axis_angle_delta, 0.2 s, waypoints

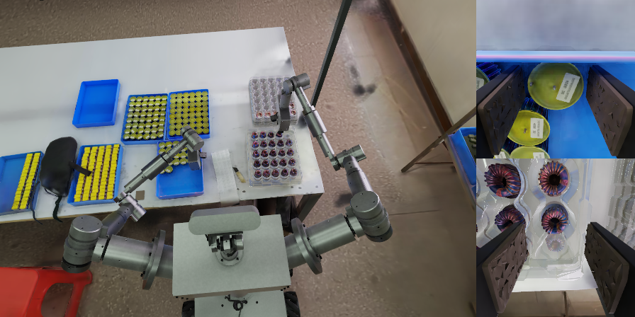R 602 -282 116, 1 -1 -100, 100 -5 1, 41. L 483 143 32, 1 -1 -100, -100 -2 -1, 44. Camera -180 -25 1315, 46 -2 -89, -9 -100 -2

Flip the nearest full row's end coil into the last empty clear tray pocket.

right position: -0.2 0.0 -0.3; rotation: -0.28 0.84 0.47 0.4; gripper: 4.2
left position: 0.0 0.0 -0.2; rotation: 0.07 1.00 -0.02 0.1; gripper: 3.8
